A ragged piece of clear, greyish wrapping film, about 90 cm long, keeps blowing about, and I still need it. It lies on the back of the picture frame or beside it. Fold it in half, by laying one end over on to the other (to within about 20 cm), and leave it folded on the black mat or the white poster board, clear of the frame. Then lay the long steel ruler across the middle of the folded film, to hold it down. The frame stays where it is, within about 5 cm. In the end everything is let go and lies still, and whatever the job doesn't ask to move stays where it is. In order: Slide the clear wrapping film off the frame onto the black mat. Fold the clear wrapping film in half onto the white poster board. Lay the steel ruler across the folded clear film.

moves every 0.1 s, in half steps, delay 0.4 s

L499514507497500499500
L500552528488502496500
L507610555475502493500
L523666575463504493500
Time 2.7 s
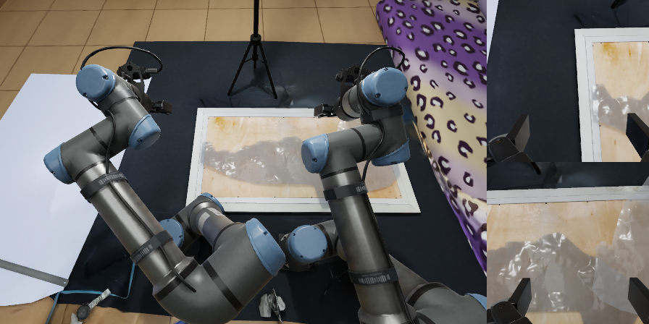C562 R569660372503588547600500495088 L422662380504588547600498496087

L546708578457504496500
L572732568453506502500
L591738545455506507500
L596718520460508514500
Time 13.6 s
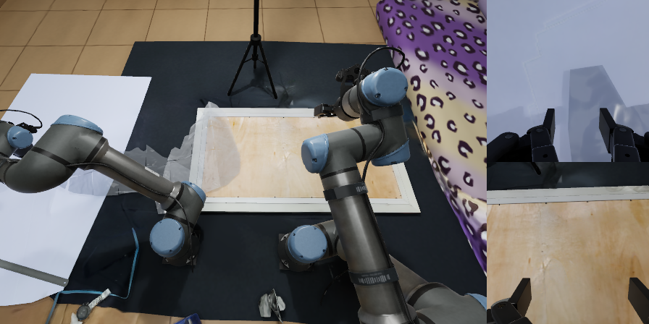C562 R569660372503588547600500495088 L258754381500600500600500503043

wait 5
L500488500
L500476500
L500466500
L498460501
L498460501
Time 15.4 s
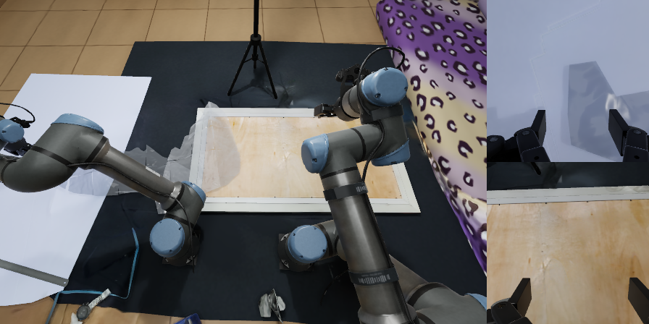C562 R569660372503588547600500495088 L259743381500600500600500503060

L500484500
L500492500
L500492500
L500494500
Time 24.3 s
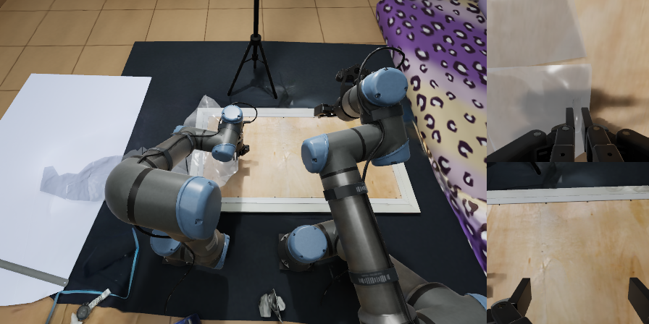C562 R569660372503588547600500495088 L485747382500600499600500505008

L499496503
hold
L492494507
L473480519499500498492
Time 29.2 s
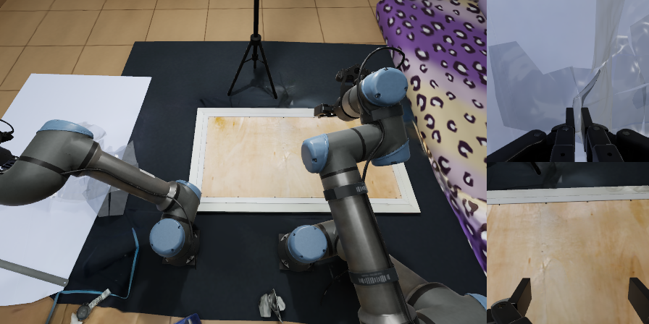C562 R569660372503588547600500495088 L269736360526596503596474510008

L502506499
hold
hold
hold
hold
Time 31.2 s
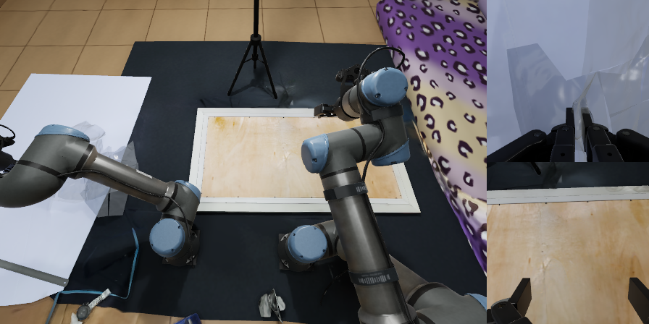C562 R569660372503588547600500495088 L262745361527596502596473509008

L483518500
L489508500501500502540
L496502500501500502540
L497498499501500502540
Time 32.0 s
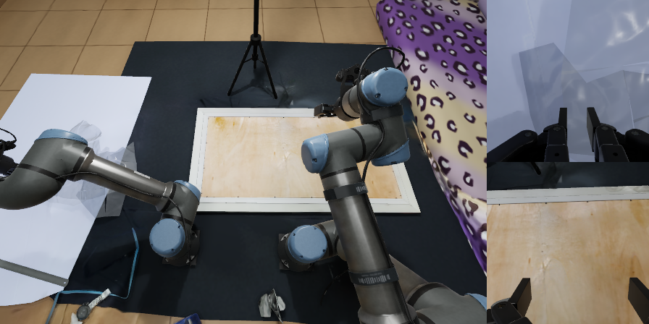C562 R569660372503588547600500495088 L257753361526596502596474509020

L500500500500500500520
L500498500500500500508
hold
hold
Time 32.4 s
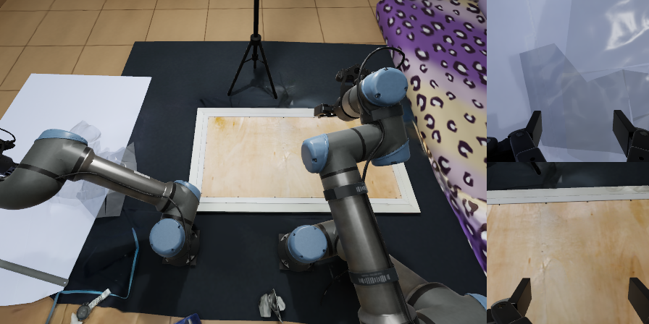C562 R569660372503588547600500495088 L256752361526597502596474509073

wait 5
L500488500
L500476500
L500466500
L500466500
L500466500
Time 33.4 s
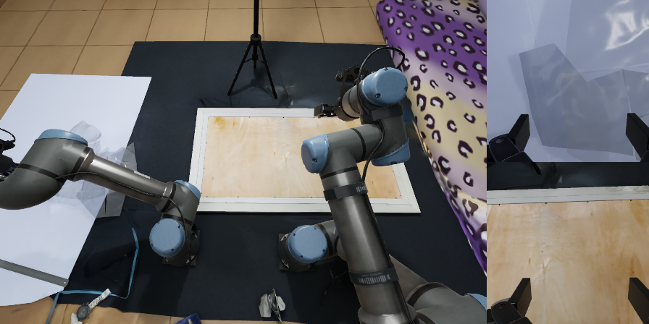C562 R569660372503588547600500495088 L256752361526596502596474509087

L500466500
L500466500
L500476500
L500476500
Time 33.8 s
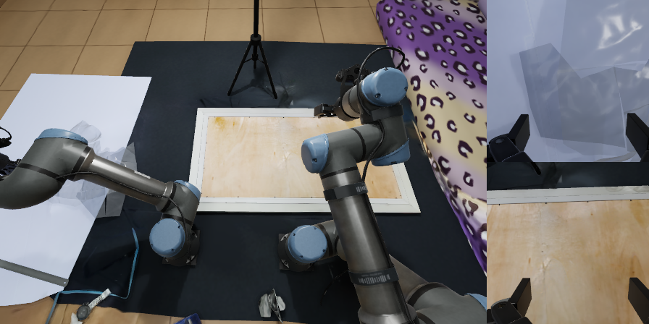C562 R569660372503588547600500495088 L257747361526596502596474509087

L500474500
L498466501
L498466501
L500466500
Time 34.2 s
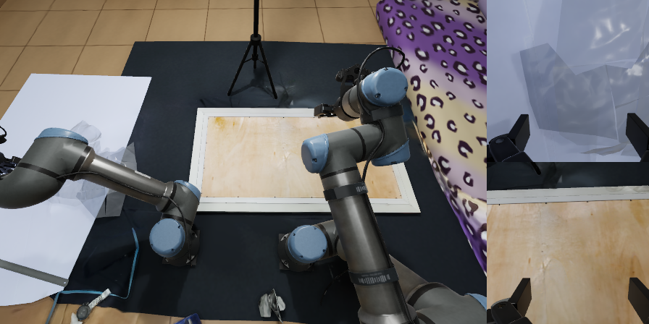C562 R569660372503588547600500495088 L257742361526596502596474509087

L500466500
L500466500
L500476500
L500490500
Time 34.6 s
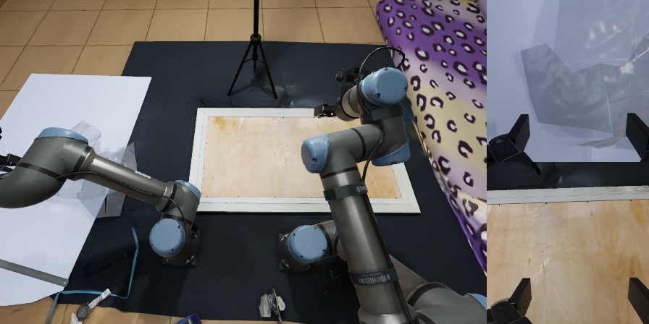C562 R569660372503588547600500495088 L256736361526596502596474509087

hold
hold
hold
hold
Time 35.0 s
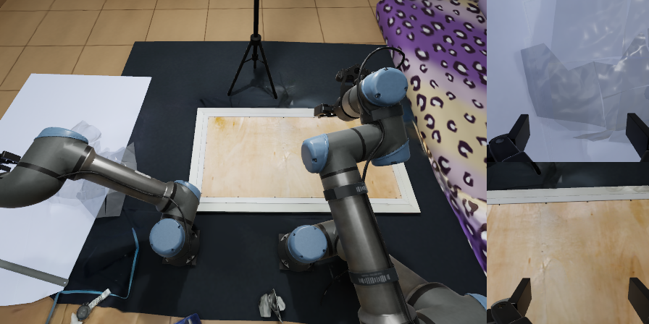C562 R569660372503588547600500495088 L256731361526596502596474509087

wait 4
L497504486498494501500
L485510448497482503500
L473514390494464507500
L464514336492446512500
L471520294489430515500
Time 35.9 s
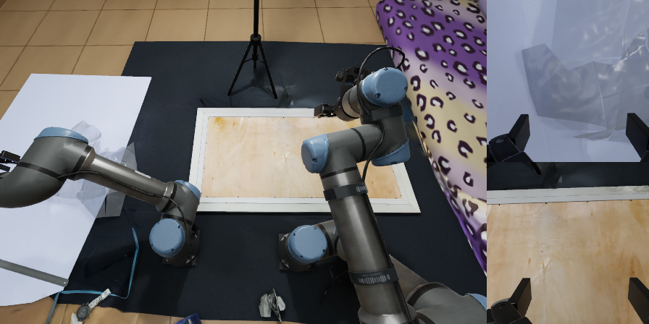C562 R569660372503588547600500495088 L256731361526597503596474510087

L486526266487420516500
L508526251487416516500
L530526253487414516500
L551526268489416515500
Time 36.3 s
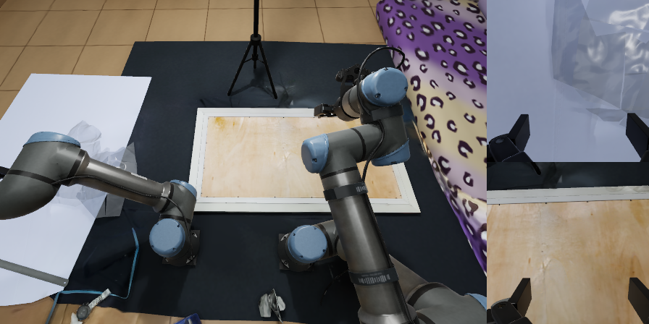C562 R569660372503588547600500495088 L252735339521598504592479534087

L564524293490422513500
L567520329492434512500
L559514373493448509500
L542508423494468507500
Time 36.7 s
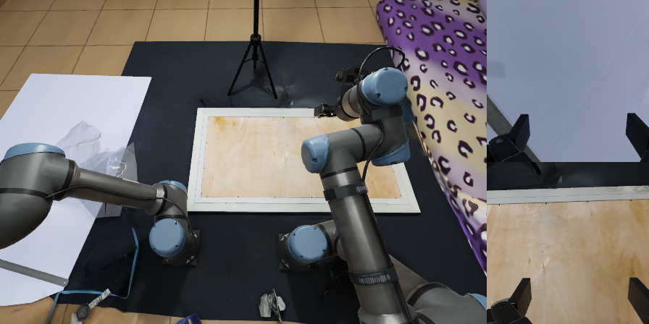C562 R569660372503588547600500495088 L254741295509600504562491578087

L517500467497486503500
L503496492
L499494498
L500496500
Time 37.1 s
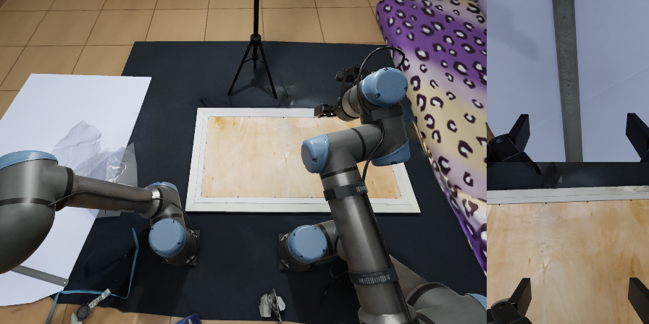C562 R569660372503588547600500495088 L265745265501600501527499596087

L498496501
hold
hold
L501510502500500500489
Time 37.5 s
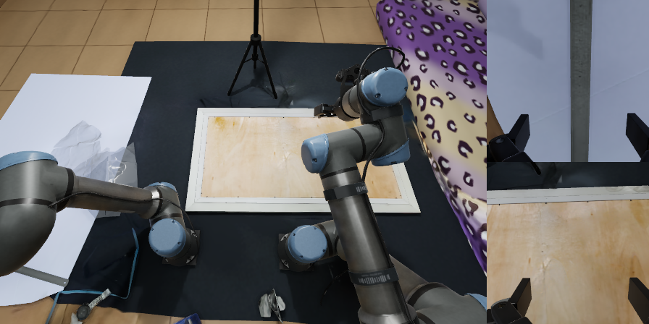C562 R569660372503588547600500495088 L267745262500600500523500597087

L501522504500500500489
L502524506500500500490
L503530507500500500489
L503532507500500500489
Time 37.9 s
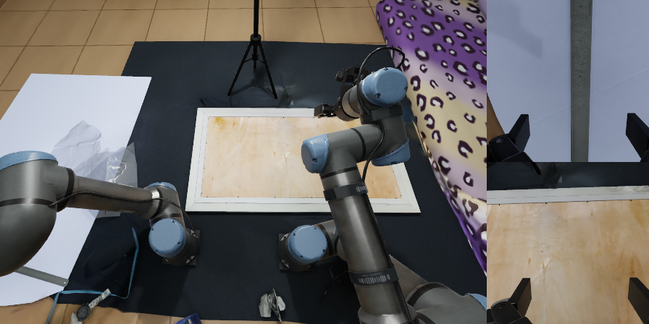C562 R569660372503588547600500495088 L267745262500600500523500597087

L503532507501500497490
L502528506501500497489
L502526506501500497489
L502526506500500500489
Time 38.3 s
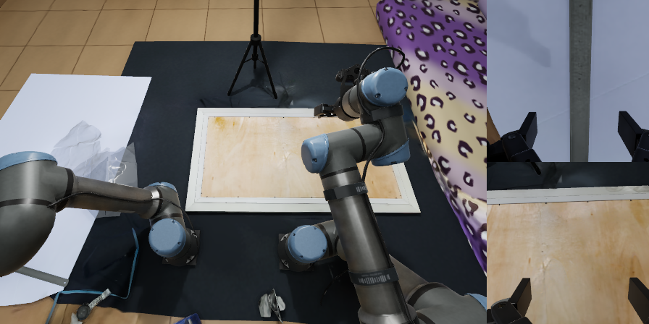C562 R569660372503588547600500495088 L267749263499600500523501597070

L502524506
L501522504500500500495
L501522504
L503522503
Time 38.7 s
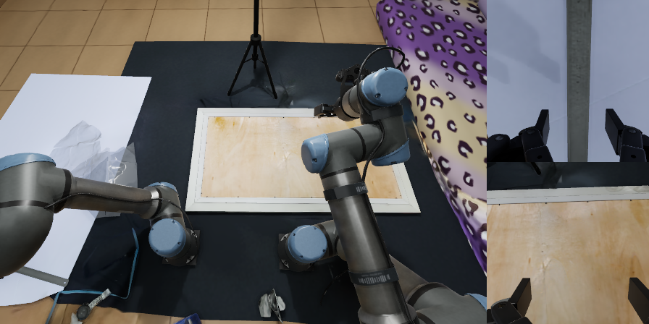C562 R569660372503588547600500495088 L267753264500600500523500597054

L503520503
L503518501
L503518501
L503516501
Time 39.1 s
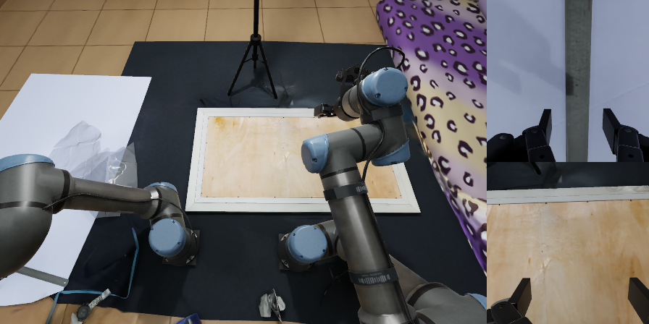C562 R569660372503588547600500495088 L267756264499600500523500597050

L503516501
L501514502
L503514501
L503512501
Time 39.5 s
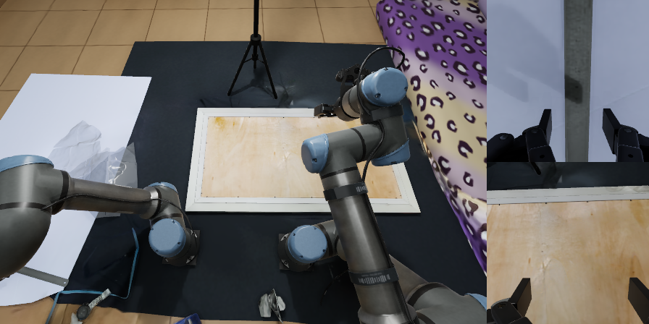C562 R569660372503588547600500495088 L267758264499600500523500597049

L503512503
L501512502
L501512502
L501512502
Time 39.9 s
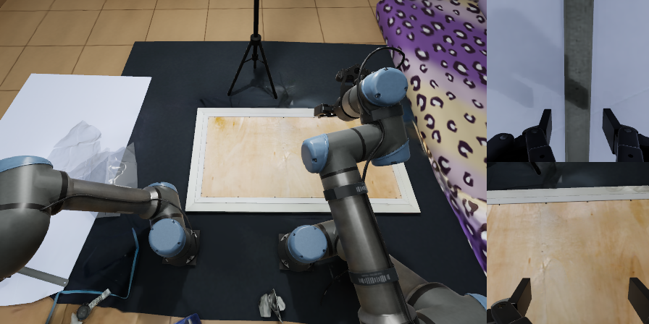C562 R569660372503588547600500495088 L267759264500600500523500597049

L501510502
L501512502
L503512503
L503512503
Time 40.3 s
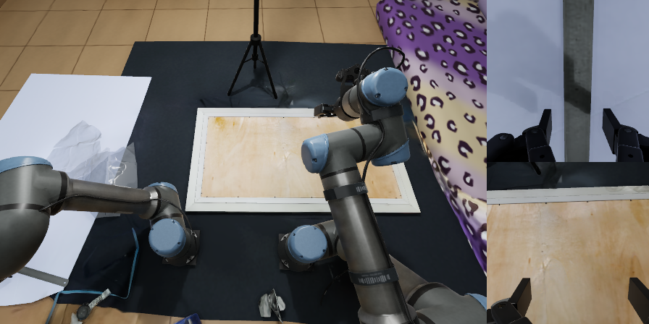C562 R569660372503588547600500495088 L267761264500600500523500597049

L503512503
L501512502
L501510502
L503508501
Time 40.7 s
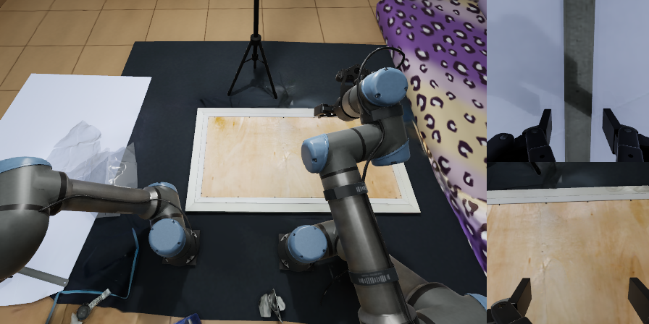C562 R569660372503588547600500495088 L267761264499600500523500597049

L501506502
L501506502
L501504502
hold
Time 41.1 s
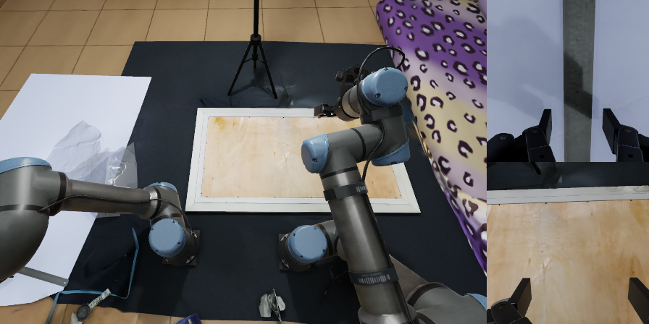C562 R569660372503588547600500495088 L267762264500600500523500597049

hold
L502502499
L502506499
L502506499
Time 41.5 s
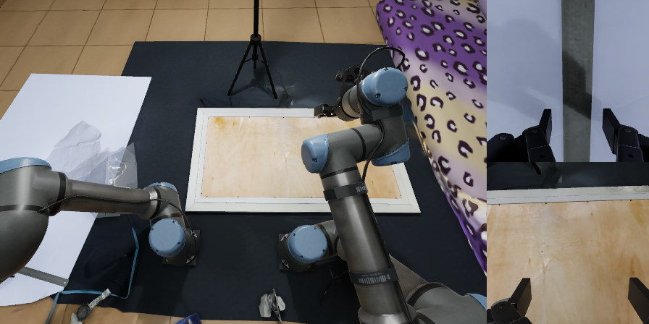C562 R569660372503588547600500495088 L267763265500600500523500597049

L502506499
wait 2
L499502498500500500460
L499502498500500500460
L501502497500500500460
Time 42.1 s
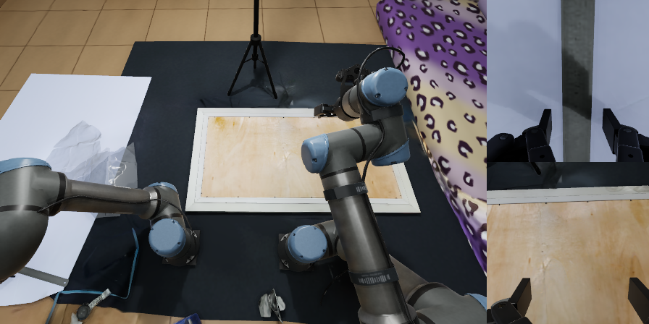C562 R569660372503588547600500495088 L268764265500600500523500597049

L506498500499500498467
L504500500499500498473
L507500501499500498473
L503500501500500500473
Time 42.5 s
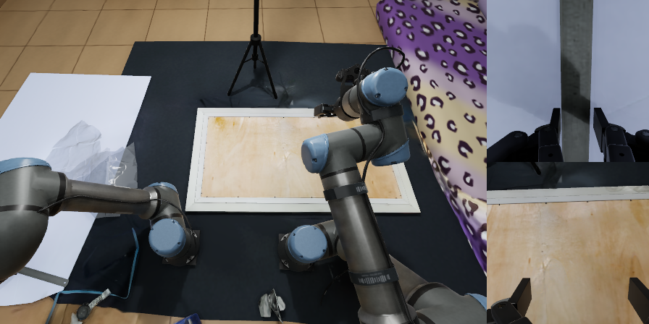C562 R569660372503588547600500495088 L267763265500600500523500597030

hold
hold
hold
hold
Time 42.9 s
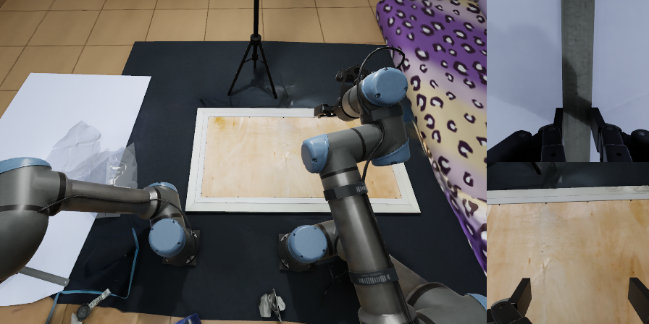C562 R569660372503588547600500495088 L268763265500600500523500597027

L503488501
L503476501
L500464500
L497460499
L497460499
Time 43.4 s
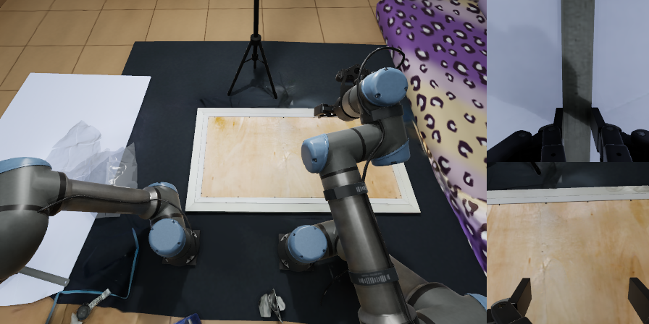C562 R569660372503588547600500495088 L268763265500600500523500597027

L497468499
L497468499
L497466499
L497460499
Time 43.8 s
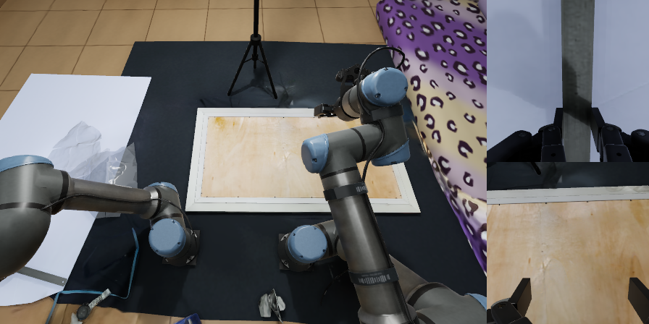C562 R569660372503588547600500495088 L268759265501600500523500597027

L497460499
L499462498
L499468498
L497480499
